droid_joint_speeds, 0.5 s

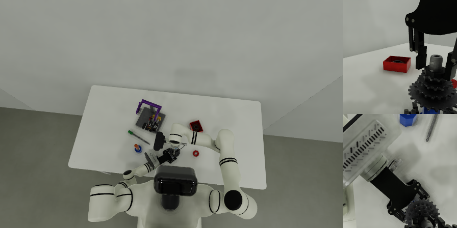R joints 78 108 -135 -78 67 89 -1, 272 -19 105, 0 0 -100, 99 -17 0, 36. L joints 9 -123 125 56 -133 -37 140, 269 -17 24, 53 -77 -35, -82 -57 0, 43. Camera 19 3 1282, 38 0 -92, 3 -100 1

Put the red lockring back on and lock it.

[0.04, -0.04, 0.05, -0.05, 0.04, 0.06, 0.03, 0.36, 0.00, 0.00, 0.00, 0.00, 0.00, 0.00, 0.00, 0.27]
